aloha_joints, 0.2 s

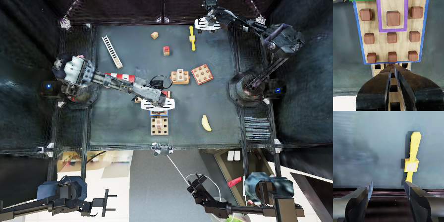R joints -50 4 23 -10 50 44, 316 -232 93, 26 4 -96, -5 100 3, 52. L joints -14 22 -8 -3 74 -105, -136 28 110, -5 -1 -100, 0 -100 1, 0. Camera -310 -5 1035, 19 -1 -98, -1 -100 1
[-0.248, 0.386, -0.131, -0.058, 1.288, -1.831, 0.00, -0.869, 0.062, 0.404, -0.178, 0.870, 0.768, 0.80]

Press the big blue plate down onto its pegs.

[-0.248, 0.390, -0.134, -0.053, 1.290, -1.837, 0.00, -0.869, 0.060, 0.399, -0.175, 0.871, 0.765, 0.82]
